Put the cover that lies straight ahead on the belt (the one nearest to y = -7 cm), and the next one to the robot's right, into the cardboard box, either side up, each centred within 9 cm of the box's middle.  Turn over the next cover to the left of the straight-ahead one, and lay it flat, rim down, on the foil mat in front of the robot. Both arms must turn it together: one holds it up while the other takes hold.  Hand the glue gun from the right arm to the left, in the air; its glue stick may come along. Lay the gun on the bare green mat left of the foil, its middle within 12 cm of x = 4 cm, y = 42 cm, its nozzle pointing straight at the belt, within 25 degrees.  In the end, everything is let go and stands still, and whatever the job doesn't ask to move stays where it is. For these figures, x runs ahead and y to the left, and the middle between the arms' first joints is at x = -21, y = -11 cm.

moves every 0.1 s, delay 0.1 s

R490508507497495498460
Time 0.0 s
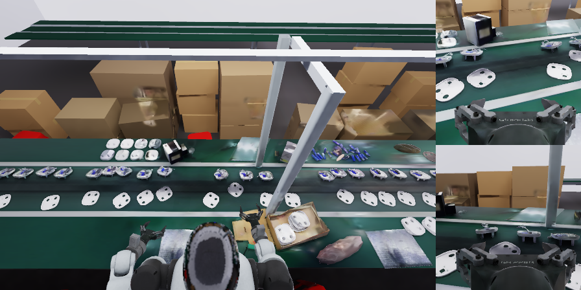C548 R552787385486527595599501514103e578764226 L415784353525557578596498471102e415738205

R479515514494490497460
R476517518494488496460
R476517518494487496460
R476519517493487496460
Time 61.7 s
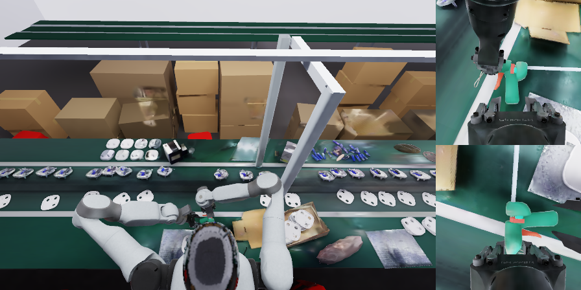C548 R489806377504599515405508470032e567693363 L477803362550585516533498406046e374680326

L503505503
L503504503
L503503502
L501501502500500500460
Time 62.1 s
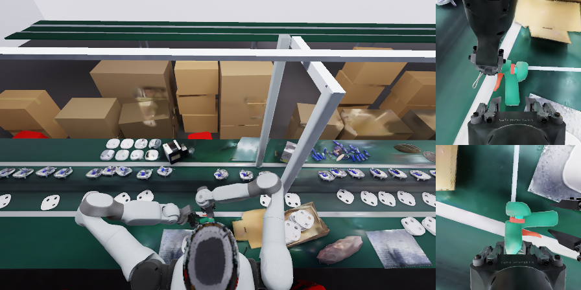C548 R489806377504599515405508470032e567693363 L478805362550585516533498406046e376680328

L501500501500500500460
L501499501501500500466
L501499500500500500472
L501499500500500500472
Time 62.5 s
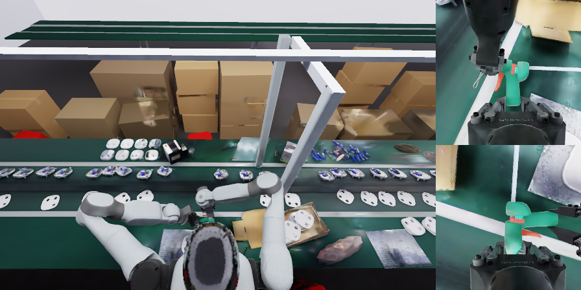C548 R489805377504599515405508470032e567693363 L478805363549585516533498406028e376681329

L501499500500500500472
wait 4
R500501500500500500523
R500501500500500500523
R500500500500500500520
R500500500500500500507
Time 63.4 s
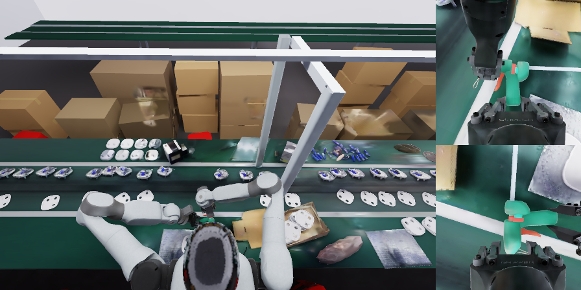C548 R489806378504599516405508471049e567693363 L479805362550585516533498406028e376681329

hold
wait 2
R500488498
R500476496
R502468496500499500540 L485501500
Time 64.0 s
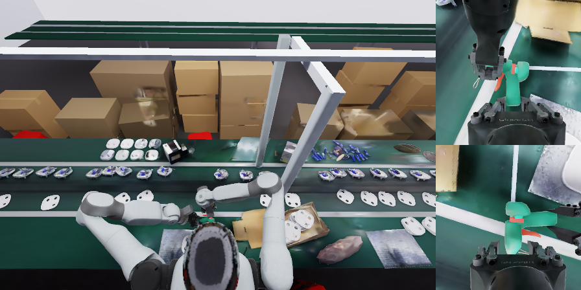C548 R490801377504599515405508471052e569691362 L478805363549585516533498406028e375680327

R505468495500499500540 L471501499
R509470495500500500538 L463501498500500500490
R512472495500500500520 L465500496500501500490
R518475496501499500509 L465501495499501501490
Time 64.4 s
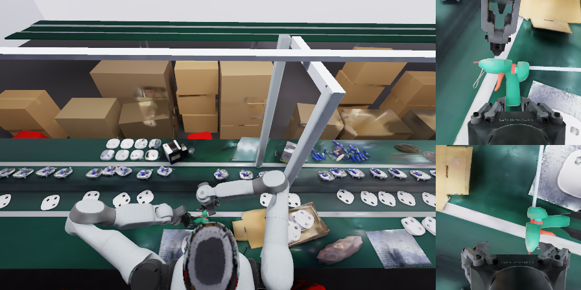C548 R493791375504599515405508471095e573685361 L467805361550585516532499405028e369680319

R521477496 L465501494
R514487496 L465502494500501501490e481510460
R504495498e500485497 L466502492500502501490
Re495486498 L466502492
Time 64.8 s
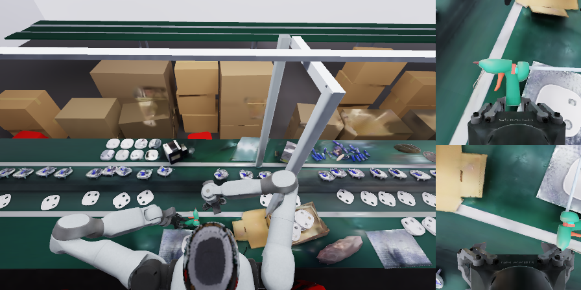C548 R498784374504599515405508471100e579679358 L451806358549586513529499404028e361685299

L466501492500501501490
L466502491
R499500498 L467501492499501501490
L471501493e508568438
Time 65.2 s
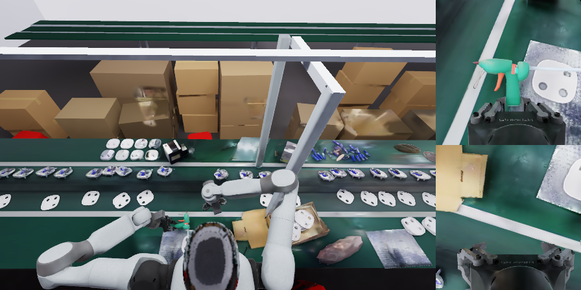C548 R499784374504599516405509471100e578676358 L438807354547587511525499403028e357698279

Re496492499 L466499497501500500490e509536457
Re496491499 L466501493
L465501492500501501490
L464502491
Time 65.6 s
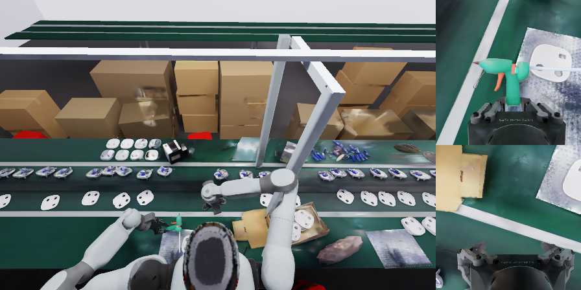C548 R499784374504599516405509470100e577675358 L425807350548587510524499403028e360715260

L464501492500501501490
L464502492499501501490
L464502492
L464502491500501501490
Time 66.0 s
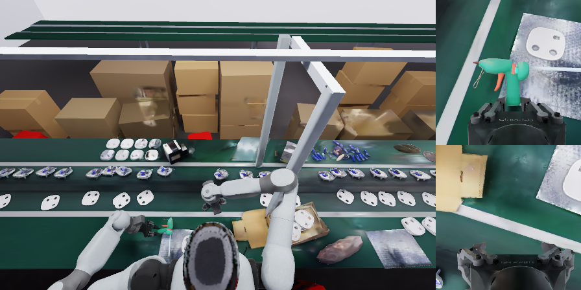C548 R499784374504599516405509470100e577675358 L411808347547588509521498402028e362717253

L464502490500501502490
L464502491499501502490e500492494
L465502491e498489497
L463502490499501501490
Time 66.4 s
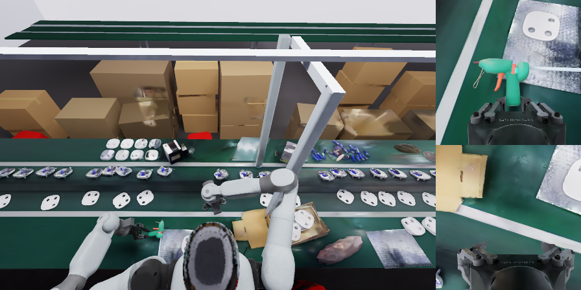C548 R499784374504599516405509470100e577674358 L396808342546589507518498402028e363716249

L464502490499501501490
L463502491500501501490
L463502490500501501490e497487501
L463504490e495483504
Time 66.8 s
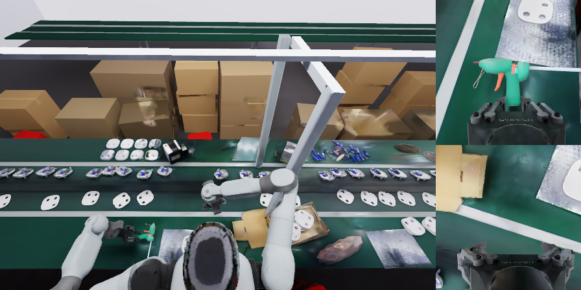C548 R499784374504599516405509470100e577674358 L384809339545589506516498401028e363714248

L464506491499500501490
L467511492
L473513492
L480512494e496489508
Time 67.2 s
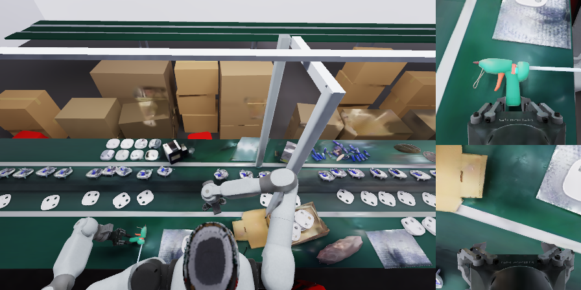C548 R499784374504599516405509470100e577674358 L371812335545589505514498401028e361710251

L488512498e495487511
L492513498
L495513497
L496510498
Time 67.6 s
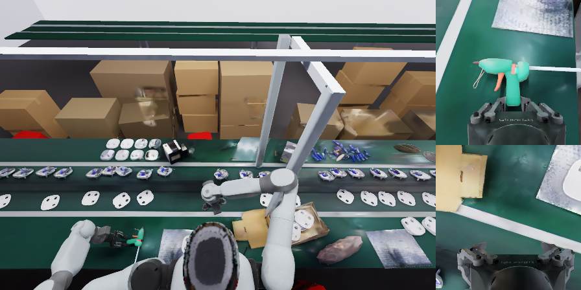C548 R499784374504599516405509470100e577674358 L366817334545589505515498401028e360707254

L496508499
L497506500
L497506500
L499504501
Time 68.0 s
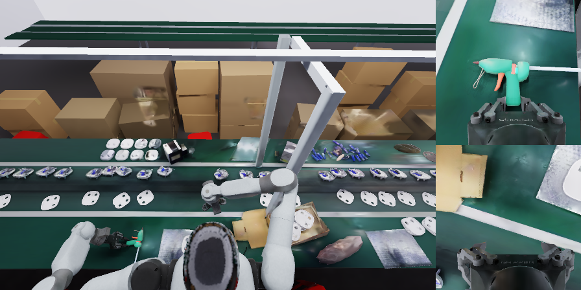C548 R499784374504599516405509470100e577674358 L365821334545589505515498401028e359706256

L499504500
L500505500
L500504500
L500502500500500500519
